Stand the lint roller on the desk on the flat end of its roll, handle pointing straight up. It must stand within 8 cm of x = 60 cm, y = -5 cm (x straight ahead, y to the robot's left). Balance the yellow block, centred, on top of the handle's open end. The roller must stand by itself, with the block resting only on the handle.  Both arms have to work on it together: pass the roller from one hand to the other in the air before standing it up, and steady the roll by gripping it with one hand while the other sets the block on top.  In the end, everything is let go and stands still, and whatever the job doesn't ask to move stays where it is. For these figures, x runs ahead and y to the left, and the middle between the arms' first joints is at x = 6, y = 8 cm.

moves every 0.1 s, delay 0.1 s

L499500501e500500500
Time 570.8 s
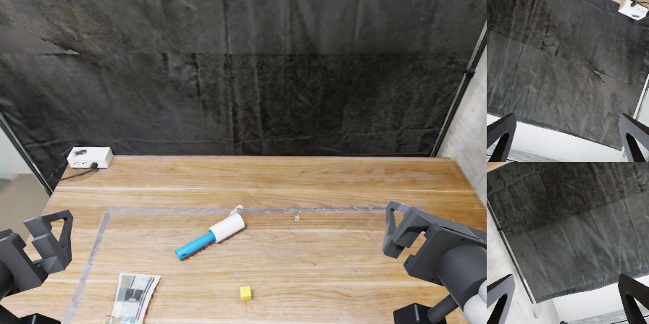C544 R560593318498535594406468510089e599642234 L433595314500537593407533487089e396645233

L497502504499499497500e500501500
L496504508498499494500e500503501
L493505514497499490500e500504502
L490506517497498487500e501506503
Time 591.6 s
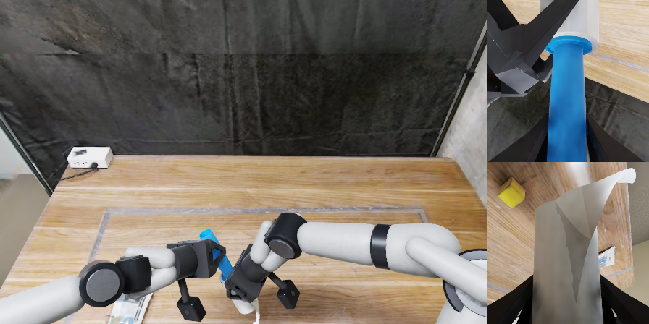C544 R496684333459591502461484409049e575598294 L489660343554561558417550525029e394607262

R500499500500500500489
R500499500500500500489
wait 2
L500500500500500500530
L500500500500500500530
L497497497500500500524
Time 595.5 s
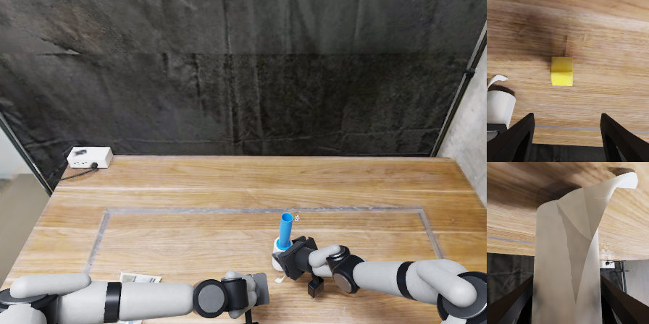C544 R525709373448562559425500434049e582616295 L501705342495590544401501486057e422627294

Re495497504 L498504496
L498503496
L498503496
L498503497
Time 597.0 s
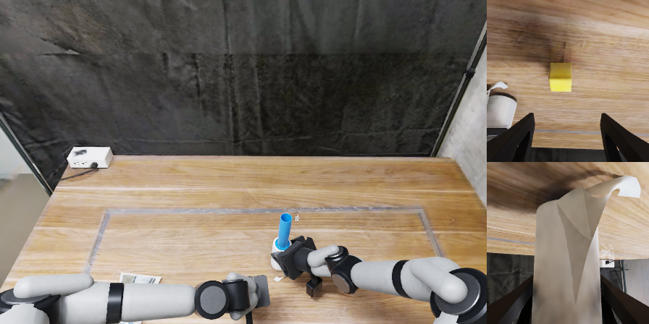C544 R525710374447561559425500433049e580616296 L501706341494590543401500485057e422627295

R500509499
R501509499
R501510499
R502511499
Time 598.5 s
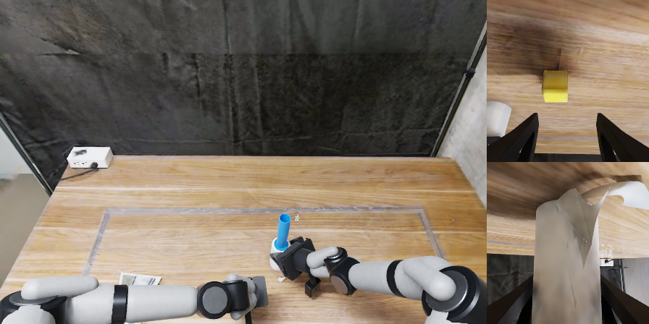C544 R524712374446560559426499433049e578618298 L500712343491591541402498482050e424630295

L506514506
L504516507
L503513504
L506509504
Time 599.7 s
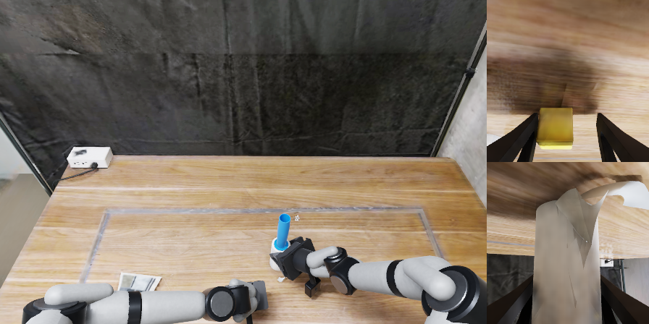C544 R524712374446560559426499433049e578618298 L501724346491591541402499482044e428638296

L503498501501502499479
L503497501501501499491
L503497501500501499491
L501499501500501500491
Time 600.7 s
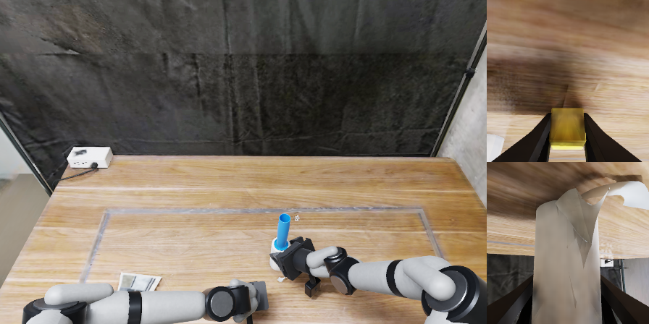C544 R524712374446560559426500433049e578618298 L501724346492591541401499483027e428637296

L501477501
L498469504
L499458509
L502452510
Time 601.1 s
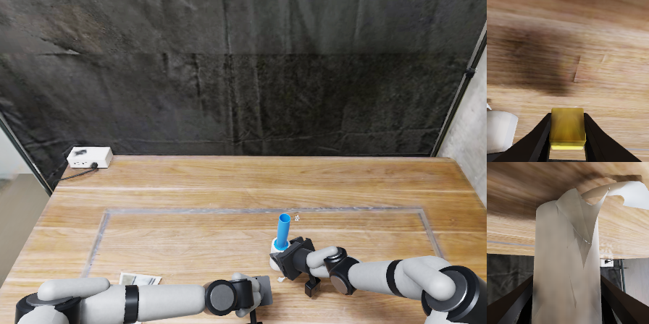C544 R524712375446560559426500433049e578618298 L504715346494591541401501485027e427633297

L506449512
L508450513
L509451513
L511449513
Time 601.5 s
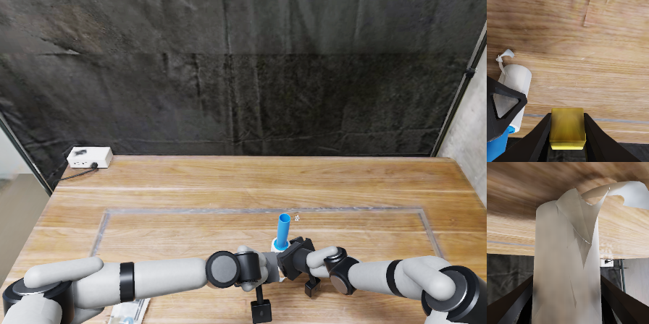C544 R524712375446560559426500433049e578618298 L507695351493591541401500483027e427624299

L514448512
L514449512500501502490
L514452512
L514454514e518468505
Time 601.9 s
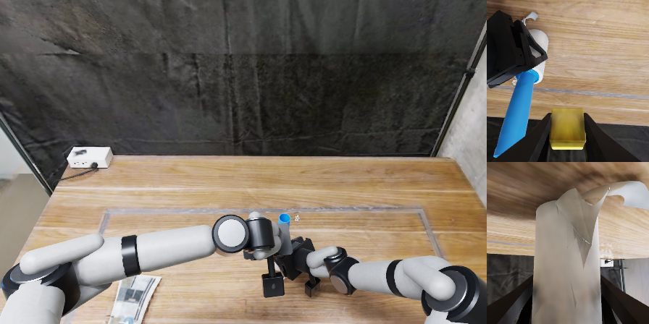C544 R524712375446560559426500433049e578618298 L512675356493591542401500485027e431615301

L518465518e525470506
L523471522
L526485521
L522498515
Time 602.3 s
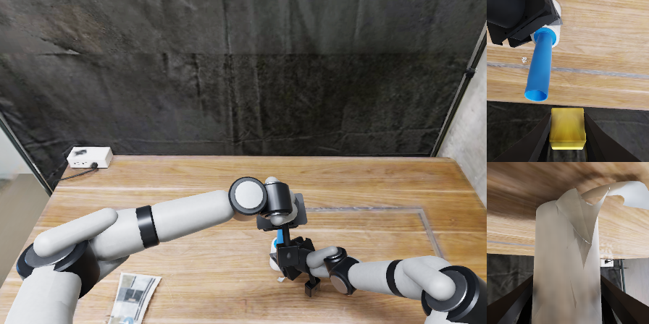C544 R524712375446560559426500433049e578618298 L519661365492590542401499484027e440607304

L517503512e525492503
L515500511e521489501
L511498509
L508504502
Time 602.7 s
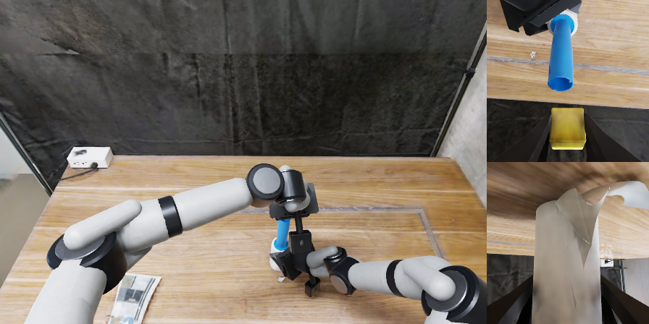C544 R524712375446560559426500433049e578618298 L525661371492591542401499484027e449605306

L503508500
L500509500
L498510500e502495498
L498512499e502495498
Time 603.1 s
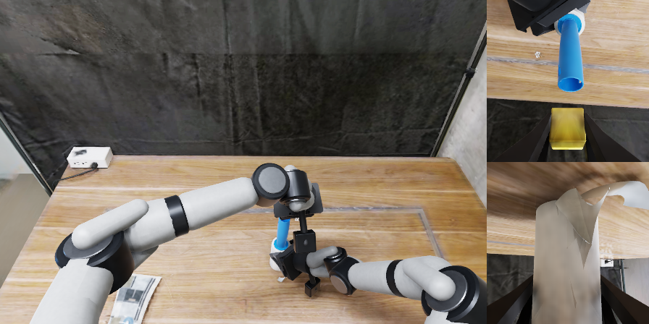C544 R524712375446560559426500433049e578618298 L527662371493591542401499485026e451605306

L498509500
L501503501
hold
hold
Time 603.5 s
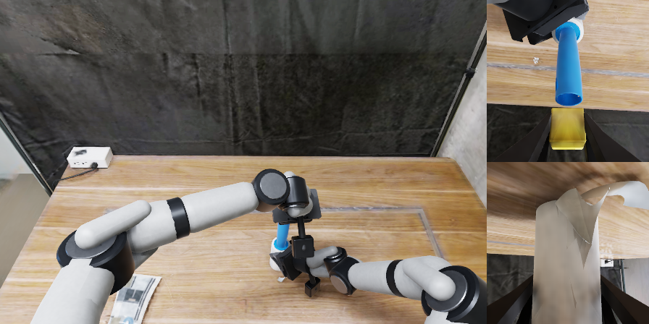C544 R524712375446560559426500433049e578618298 L527666371493591541401499486026e452605306

hold
hold
hold
hold
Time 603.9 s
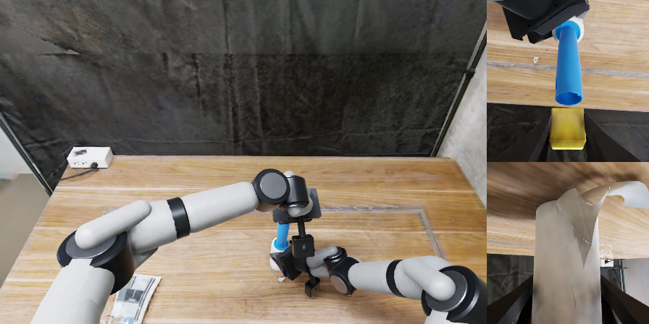C544 R524712375446560559426500433049e578618298 L527666371493591541401499485026e452605306

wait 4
L499503500
L499505499
L498507499
L498504500
L498505500
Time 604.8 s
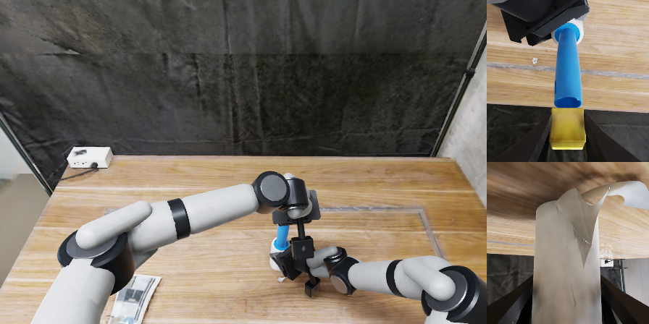C544 R524712375446560559426500433049e578618298 L527667371492591541401499484026e452605306

L498506500
L498505500
L498505500
L499505501
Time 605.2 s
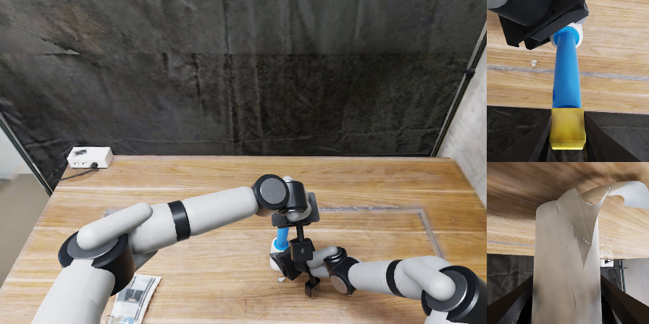C544 R524712375446560559426500433049e578618298 L526669371492591541401499484026e452606306

L499507500e502499500
L499507500e502499500
L498505500
L500500500
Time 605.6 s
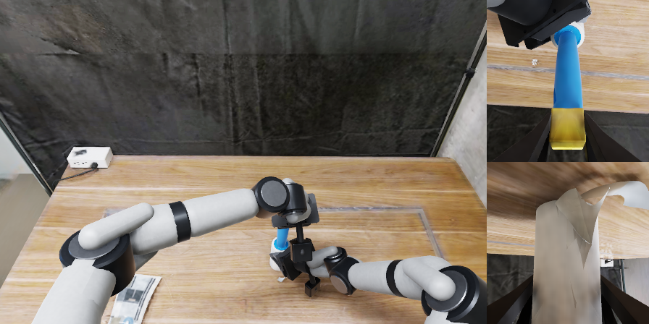C544 R524712375446560559426500433049e578618298 L527670371493590543401499485027e452606306

L500500500500500500490
L500499499
hold
hold
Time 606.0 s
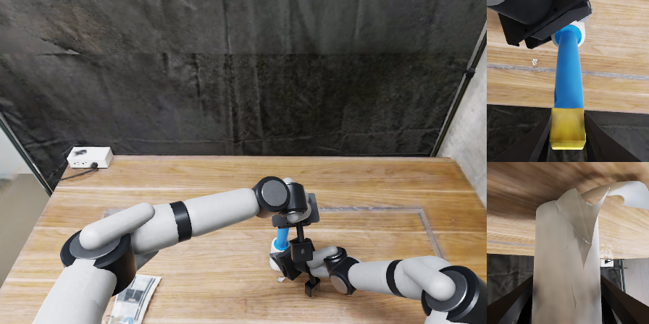C544 R524712375446560559426500433049e578618298 L527670372493590543401499484027e453606306

L499500499500500500515
L499500499500500500515
L499500499500500500528
L498500501500500500518
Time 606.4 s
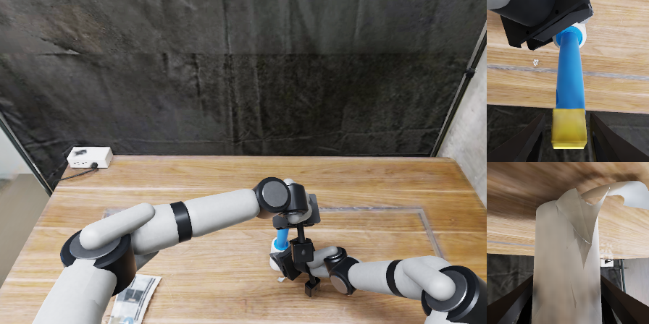C544 R524712375446560559426500433049e578618298 L527670371493590543401499485042e453606306

L498498500500500500510
L499496499
L500493496
L501489495
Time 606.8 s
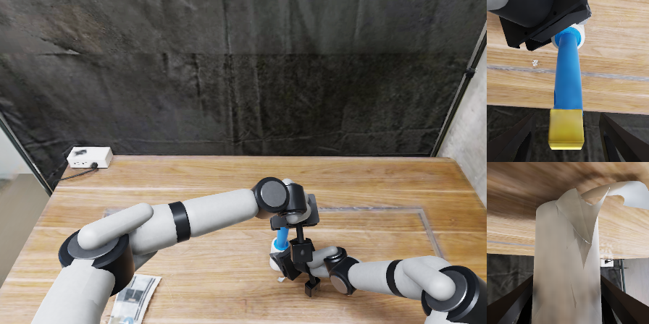C544 R524712375446560559426500433049e578618298 L527670370493590542401500485055e452605306

R500500500501500501514 L501483495
R500500500501500501506 L499481494
R500501499500500500529 L500475493
R497497499500499500523 L501472492
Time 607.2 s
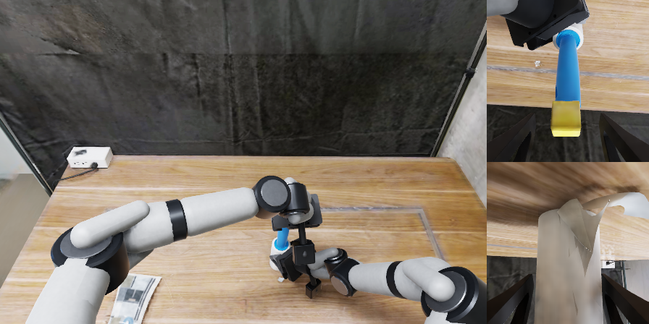C544 R525713374447560559425499433061e578618298 L527665367493591542401499486055e451602305

R500493496501499501515 L501469491
R504489494 L500469489e498477493
R514483485 L500468489e499475491
R519475480 L500466490
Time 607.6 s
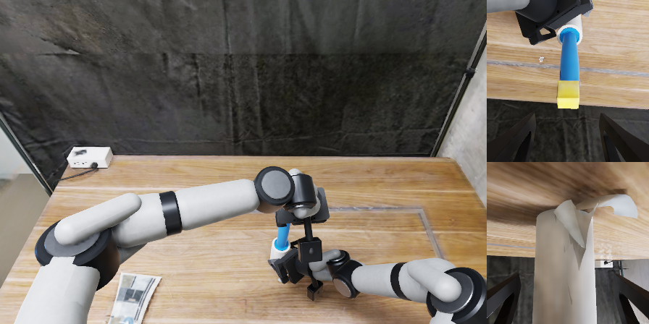C544 R526712371446561558426499433079e580616296 L529654363494591542401500485055e449596303

R517474484 L500480494
R512478491501500500500 L499491500
R508484492 L498498501e504490496
R505487492 L498498501e504489495
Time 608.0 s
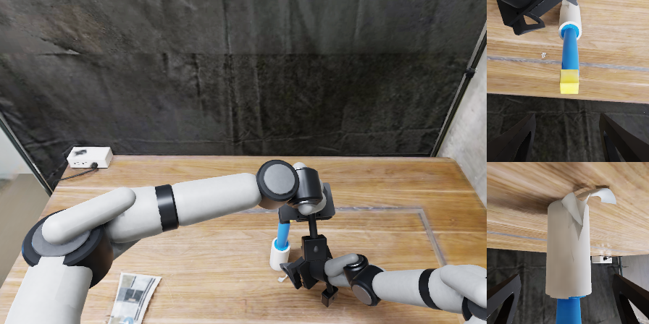C544 R533704365446560559426499433079e586609290 L529648360494591542401500486055e449591301

R505491492 L499496502
R504493494 L500498501
R503494495
R502495495
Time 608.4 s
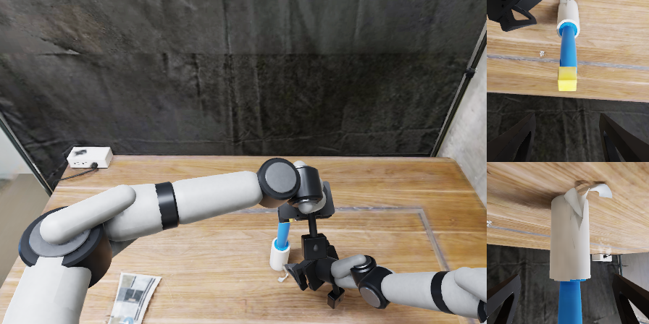C544 R535701363447560559425500433079e588606288 L529648360493590543401499485055e450589300

R502495494 Le505491496
R502495494e500492498 Le505490495
R501496496e499493499
R499497498 L502500499
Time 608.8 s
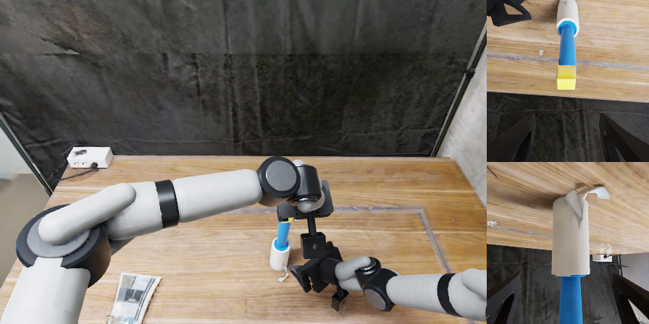C544 R537700361448561559425500434079e589604286 L528647361493590543401499485055e450587299

R497497499 L501501499
R497498499
R497498499
R497498499
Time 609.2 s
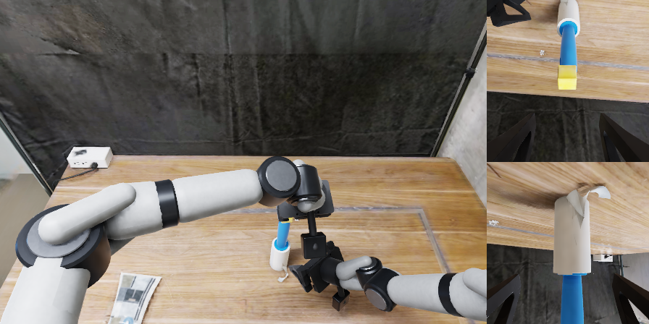C544 R538700361448561560425500434079e589603286 L528647360493590543401500485055e451587299

R497498499
R498499499
hold
hold
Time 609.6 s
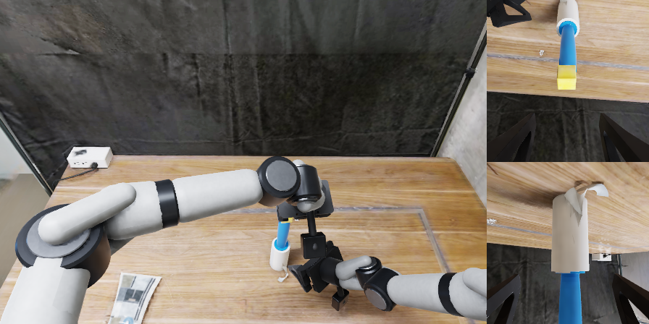C544 R537699361447561559425500433079e589603286 L528647360493590543401500485055e451587299

hold
hold
hold
hold
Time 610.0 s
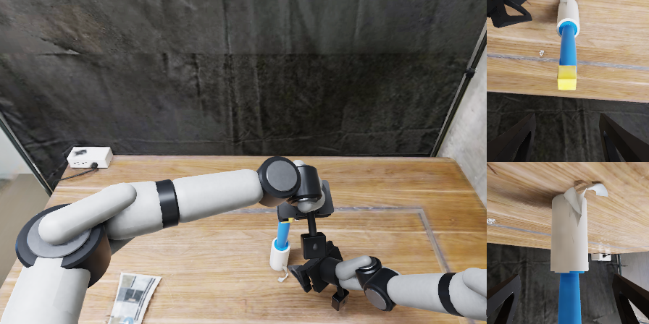C544 R537699361447561559426500433079e589603286 L528647360493590543401500485055e451587299

hold
hold
hold
hold
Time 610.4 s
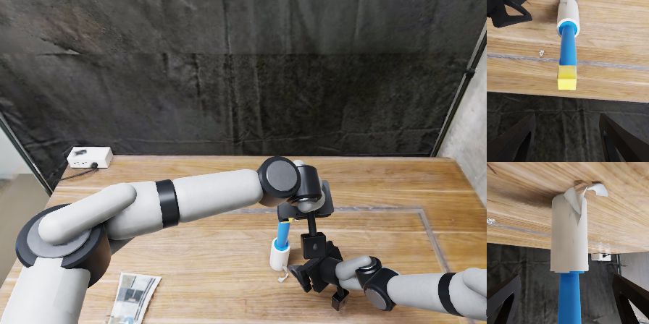C544 R537699361447561559426500433079e589603286 L528647360493590543401500485055e451587299

hold
hold
hold
hold
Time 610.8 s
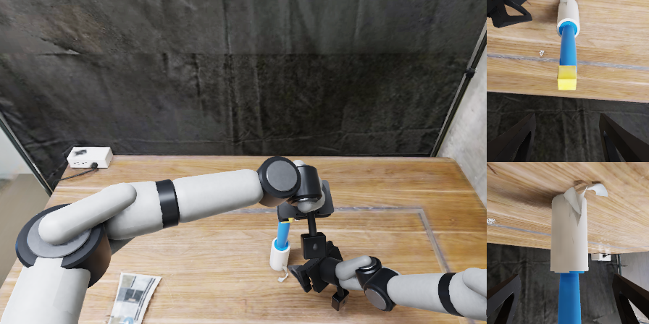C544 R537699361447561559426500433079e589603286 L528647360493590543401500485055e451587299

done
